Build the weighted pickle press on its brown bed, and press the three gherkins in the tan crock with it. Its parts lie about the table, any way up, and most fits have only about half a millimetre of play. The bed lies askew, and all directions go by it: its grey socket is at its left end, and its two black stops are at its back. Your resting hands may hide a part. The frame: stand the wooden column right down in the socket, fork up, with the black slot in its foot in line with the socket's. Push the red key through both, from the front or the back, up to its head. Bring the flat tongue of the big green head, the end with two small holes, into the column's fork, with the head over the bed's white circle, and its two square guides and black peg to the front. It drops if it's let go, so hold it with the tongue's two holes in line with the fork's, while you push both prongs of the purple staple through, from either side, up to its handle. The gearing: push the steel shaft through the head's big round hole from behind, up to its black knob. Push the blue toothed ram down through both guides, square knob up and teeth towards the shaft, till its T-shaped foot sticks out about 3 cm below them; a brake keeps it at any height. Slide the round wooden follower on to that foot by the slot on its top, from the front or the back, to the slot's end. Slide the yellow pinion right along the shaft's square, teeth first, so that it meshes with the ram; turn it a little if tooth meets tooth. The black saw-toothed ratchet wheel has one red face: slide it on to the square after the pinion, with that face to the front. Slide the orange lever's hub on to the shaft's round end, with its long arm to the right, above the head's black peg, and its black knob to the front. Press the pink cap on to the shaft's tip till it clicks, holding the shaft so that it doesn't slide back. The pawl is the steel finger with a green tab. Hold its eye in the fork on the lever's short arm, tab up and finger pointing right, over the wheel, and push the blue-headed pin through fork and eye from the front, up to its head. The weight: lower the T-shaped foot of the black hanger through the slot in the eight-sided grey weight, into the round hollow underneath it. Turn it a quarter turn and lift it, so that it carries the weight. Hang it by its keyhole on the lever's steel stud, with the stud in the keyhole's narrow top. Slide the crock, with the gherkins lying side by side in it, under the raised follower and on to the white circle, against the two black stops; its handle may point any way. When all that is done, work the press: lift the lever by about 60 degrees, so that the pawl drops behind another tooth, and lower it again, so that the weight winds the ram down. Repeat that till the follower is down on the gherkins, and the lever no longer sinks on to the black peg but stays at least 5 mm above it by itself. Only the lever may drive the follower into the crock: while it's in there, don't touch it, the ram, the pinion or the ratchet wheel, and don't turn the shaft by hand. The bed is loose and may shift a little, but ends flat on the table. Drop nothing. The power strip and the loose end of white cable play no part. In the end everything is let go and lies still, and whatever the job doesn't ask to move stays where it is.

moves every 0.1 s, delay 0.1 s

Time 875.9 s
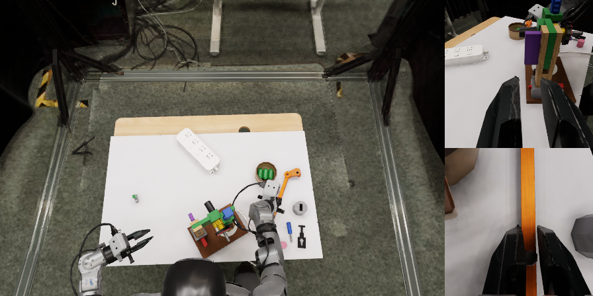C568 R554793315552575542585461465012e535732258 L445745279583525549550500414017e419722212

R491495479500489501490
R490495487501491502490
R491496490501492502490
R494497490501494501490
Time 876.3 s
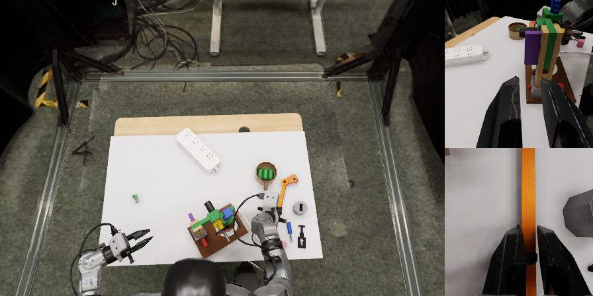C568 R552792308547575547588461475012e540736248 L445745279583525549550500414017e419722212

R495499487500494501490
R495499490500495502490
R496500492500496502490
R497500492501496501490
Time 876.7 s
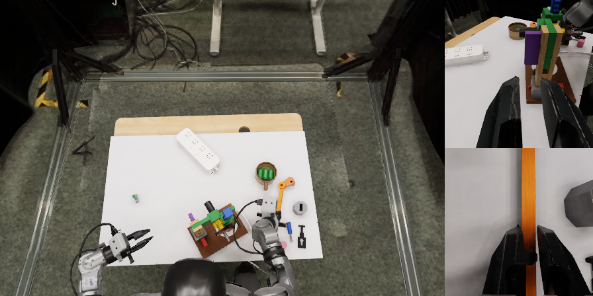C568 R551792304543575550590461481012e542737243 L445745279583525549550500414017e419722212

R497502491500496501490
R498501492501497501490
R498501493500497501490
R499501495
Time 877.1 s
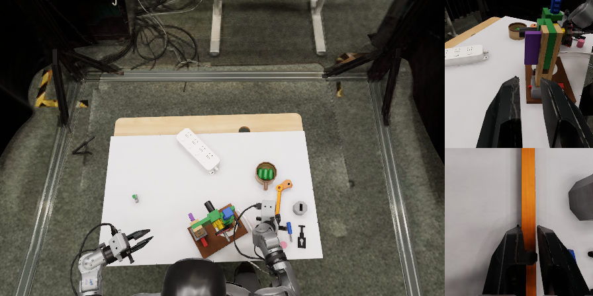C568 R550793302540575552591462485012e544737240 L445745279583525549550500414017e419722212

R500501496
R501501497500500501514
R501500497500501501510
R502500497500501500508
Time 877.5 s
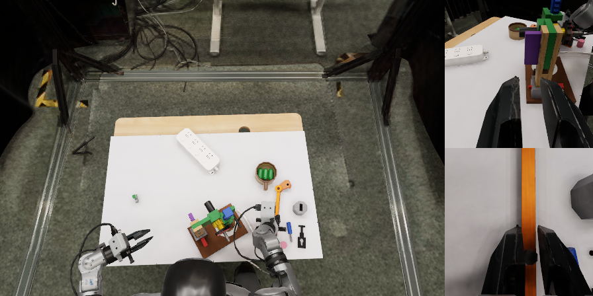C568 R549793301539575553591462486021e544737239 L445745279583525549550500414017e419722212

R502500497
R502501497
R501501497
R501501497
R502501497
R502501497
R502501497
R502501497
R502501497
R502501497
R502501498
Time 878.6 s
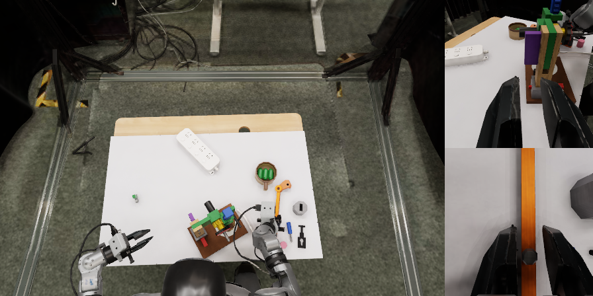C568 R549793301540575553591462485021e544737239 L445745279583525549550500414017e419722212

hold
hold
R499488499
R497475499
R496474512497501501510
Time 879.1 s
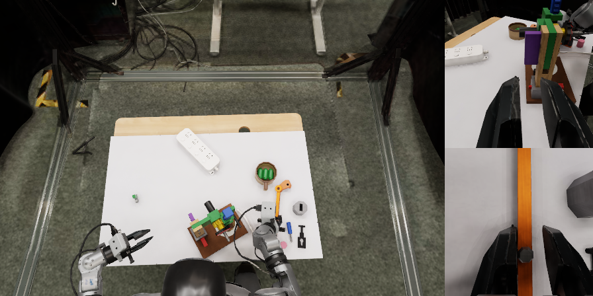C568 R550789301541574553591460485021e544737241 L445745279583525549550500414017e419722212

R496481523496502502510
R498490526495502501507
R500497518495503501500
R501499513495502501500
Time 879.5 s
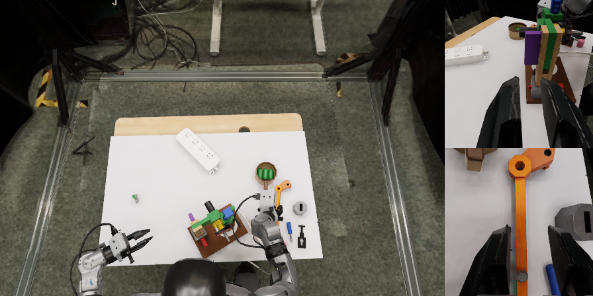C568 R549783310542576550590460485031e543735247 L445745279583525549550500414017e419722212

R501502510496502502500
R500505509497501502500
R500506508498501502500
R499505509
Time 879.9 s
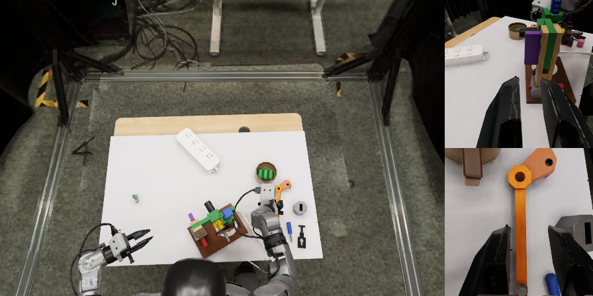C568 R549784313542578546591461485031e542733253 L445745279583525549550500414017e419722212

R499504509499500501500
R500504509
R500504509499499501500
R500502507
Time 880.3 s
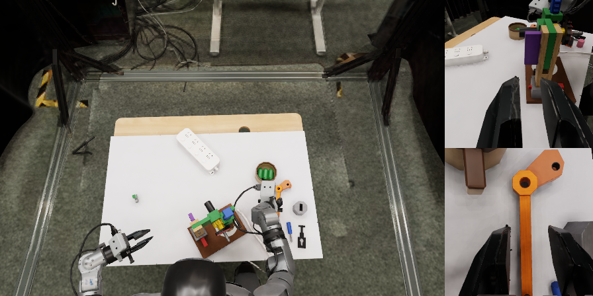C568 R549786315541580545591462485031e541732255 L445745279583525549550500414017e419722212

R499500505
R499498503
R500497503
R499497504
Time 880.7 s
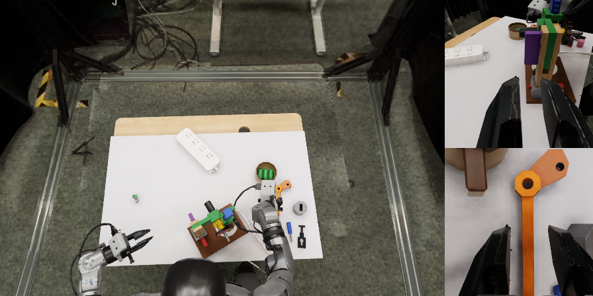C568 R549787315540580544591462486031e540732257 L445745279583525549550500414017e419722212

R499497504
R499497503
R499497504
R499497504
R499497504
R499497504
R499497503
R500498502
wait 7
R501502502
R502504503500498501500
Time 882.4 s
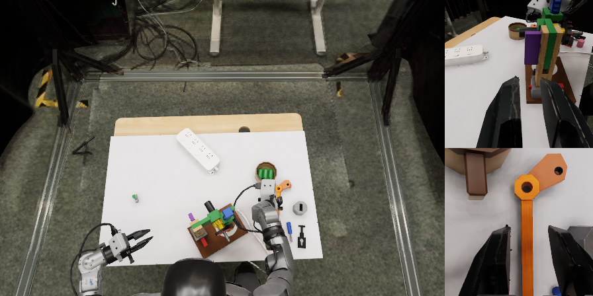C568 R549786316540580545592462486031e541731257 L445745279583525549550500414017e419722212

R505506503
R506507502
R505507503
R505508503
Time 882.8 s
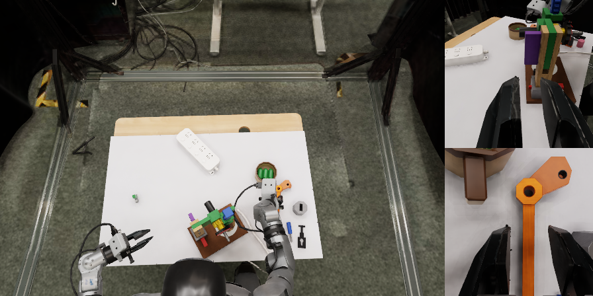C568 R550788318538580546592463488031e540731258 L445745279583525549550500414017e419722212

R505509502
R503507500
R503506501
R502506502
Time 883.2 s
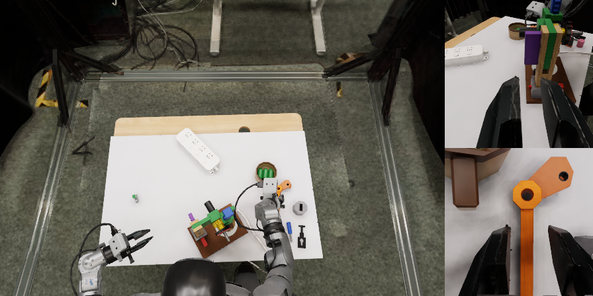C568 R551790319538580546592463487031e539730260 L445745279583525549550500414017e419722212

R503508503
R504509502
R504507500
R503504498
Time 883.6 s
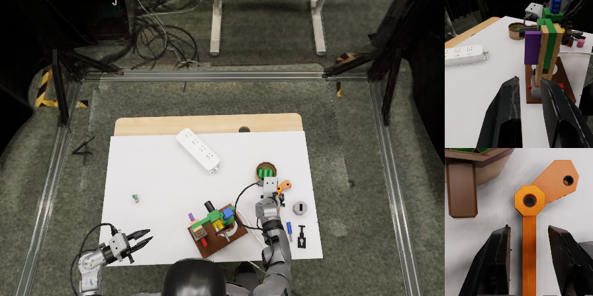C568 R552792320538580546592463487031e538729262 L445745279583525549550500414017e419722212

R501502499
R500501499500500499468
R500501499499500499468
R500501499499499499481
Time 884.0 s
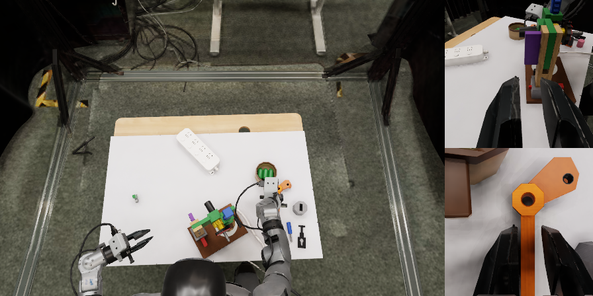C568 R552792320539580546592463487012e538729262 L445745279583525549550500414017e419722212

R500501499499499499489
R500501499500500499489
R500501499500500499489
hold
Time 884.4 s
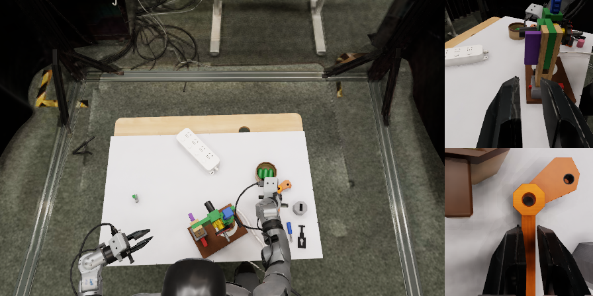C568 R552792320539580546592463487012e538729262 L445745279583525549550500414017e419722212

hold
hold
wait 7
R501492499 L511504510500505503500
R501483499 L522508519499509507500
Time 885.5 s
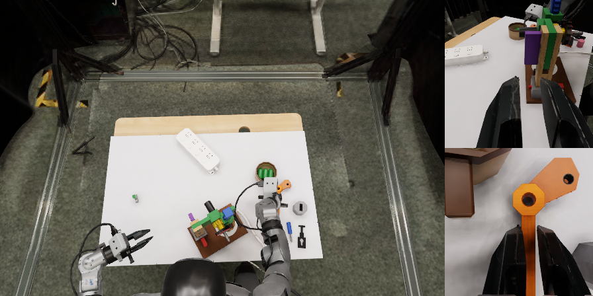C568 R553792320540579546591461487012e538729262 L446745280584525548549501413017e419723215

R499480500 L525511518498510508500
R496473503502499502490 L526515517496510509493
R495470501502498501490 L528515519496512510493
R497472501502498501490 L525513518496511510500
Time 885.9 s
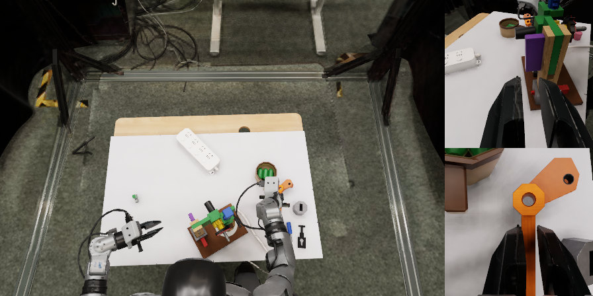C568 R553785318541579546591460489012e542730259 L455747288587534536536505407010e417724225

R493471500504496500490 L524517517495510510500
R493470497506494499490 L526517519496511511500
R493473497506494499490 L523514518497510509500
R492473496508491498490 L524516517496511510500
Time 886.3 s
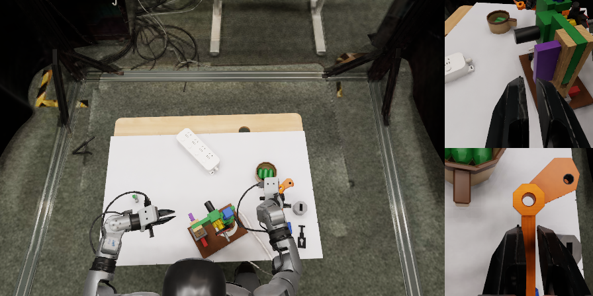C568 R552777317539576551591458493012e546731254 L464750296587544524524506403010e419726238

R491474493509490497490 L526517519496511510500
R492476493509490497490 L524514518497510509500
R488478493510488497490 L523516517496511510500
R489479490511486496490 L525515520497512511500
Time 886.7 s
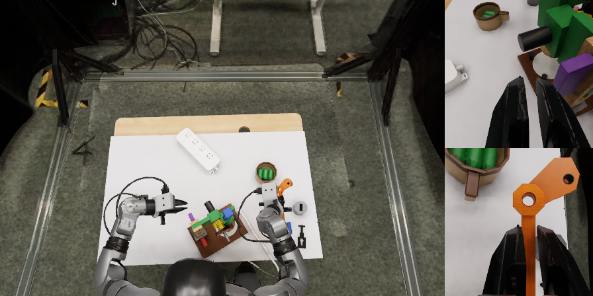C568 R550771313536570562589455500012e551731247 L472754303585552511510503401010e425726252

R490483491509488497490 L522512518498510510500
R489482492511487496490 L519512516498509510500
R489483488513485495490 L520511517498510510500
R490484483514483493490 L524508507499509508500
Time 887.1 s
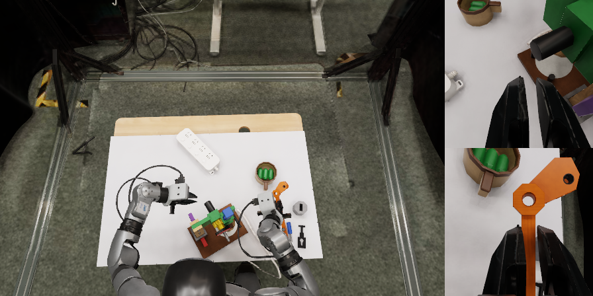C568 R547768307528562573586450510012e556729238 L481757310580560500498501400010e432725262

R486484484515482494490 L520508494499507507500
R485486484516482495490 L512503491500504504500
R486487482516481494490 L509497497502503502500
R486489481516481494490 L506496501
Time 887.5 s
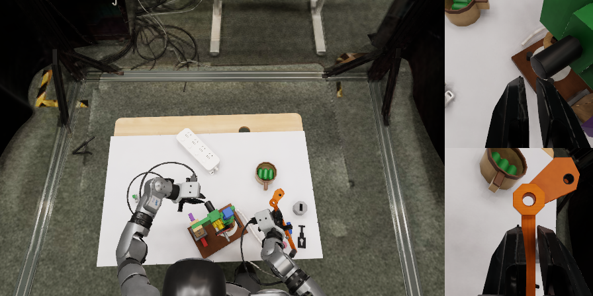C568 R544766299516549586579442519012e562724227 L485760308576564493493498400010e436724265

R486490480515481494490e505486476 L504497502
R488493479514482494490 L504497502
R489494478514482493490 L504496502
R490496477514481493490 L504496502
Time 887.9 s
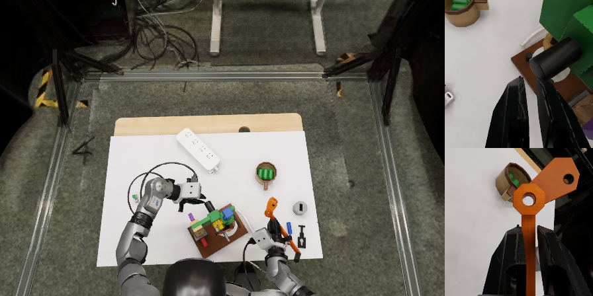C568 R540764292499534594570433525012e564720220 L485760308576565494493498400009e436724265

R491498475514482493490 L503496502
R491500473513482493490 L504496502
R491501471512482493490 L503496502
R492502470511482493490 L503496502
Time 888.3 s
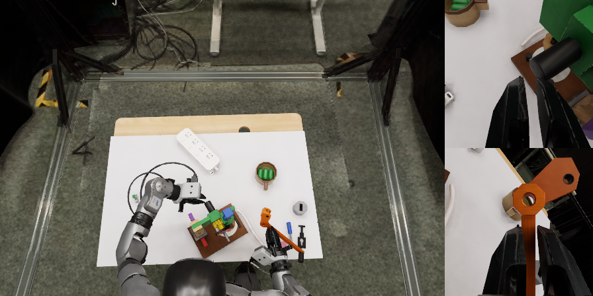C568 R537763284480518596559424527012e565718219 L485760308576565494493498400009e436724265

R492503471511483493490 L503496502
R492503471511483493490 L503497502
R492502473511483492490 L503497502
R492502473511483492490 L503497502
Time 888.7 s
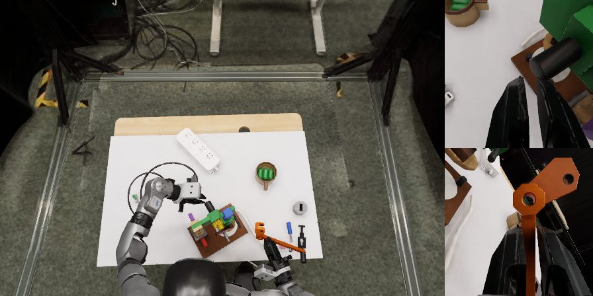C568 R534764275460506592547415526012e564719219 L485760308576565494493499400009e436724265

R491503473511483492490 L503496502
R490503475510483493490 L503496502
R490502476510483492490 L503496502
R489501478510484492490 L503496502
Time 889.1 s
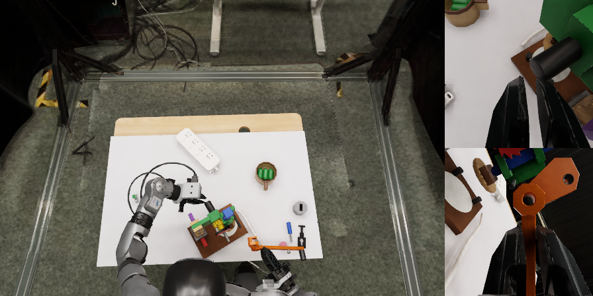C568 R530763268442497581535409522012e564721222 L485760308576565494493499400009e436724266

R488500480511484492490 L503496502e498494504
R486499485512484492490 L503496502e498494504
R484498488512483492490e498502501 L504495501
R480496497511484492490e499503503 L505495502
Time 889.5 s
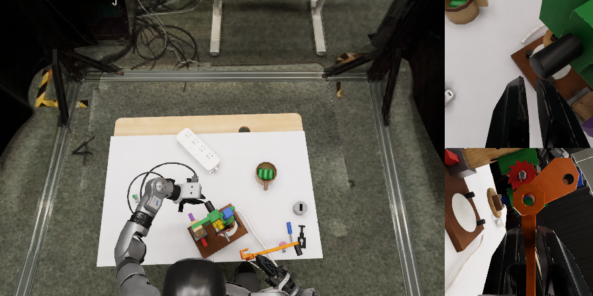C568 R524762263425491566523404514012e563722224 L485761307575566494492499400009e436723266

R480495506511486493490 L503494502
R483495508508490495490 L503494502
R489497511505495497490 L503494502
R492498510502499499490 L503494503
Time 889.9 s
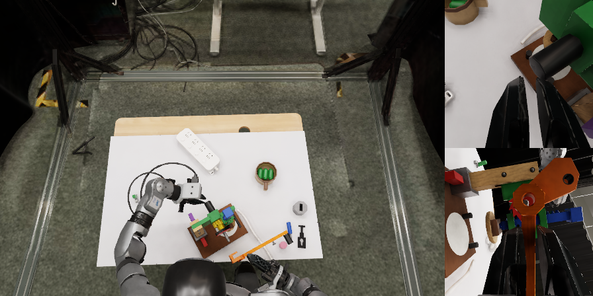C568 R517761265416490553516402507012e563723226 L485761307575566494492499400009e436723266

R494498511501500499490 L503494503
R496498510 L503495502
R497498510 L503495503
R498498509501502500490 L504495502
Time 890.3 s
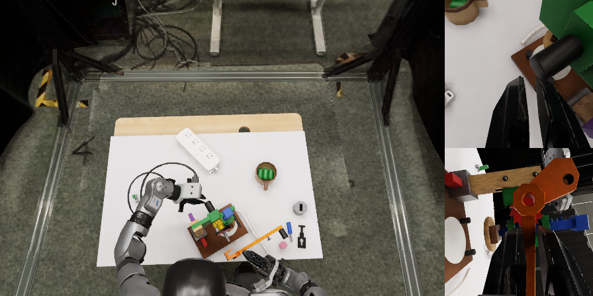C568 R514761268414491551514401507012e563723228 L485761308575566494492499400009e436723266

R498497510 L503495502
R499497510501502501490 L503495502
R500497510 L504494502
R501498507 L504495502
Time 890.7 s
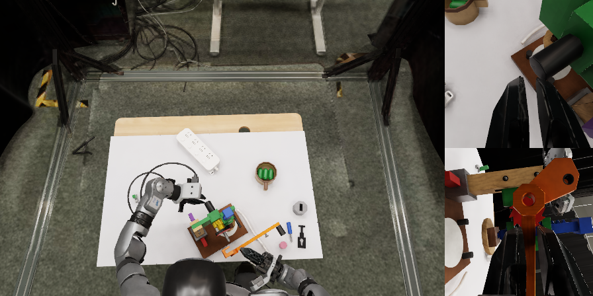C568 R512761270413490549514401505012e562724229 L485761308575566494492499400009e436723266

R503499505500503501490 L504495502
R504499504500503501490 L503495502
R504499503500503501490 L503494502
R504498503500503501490 L503495502
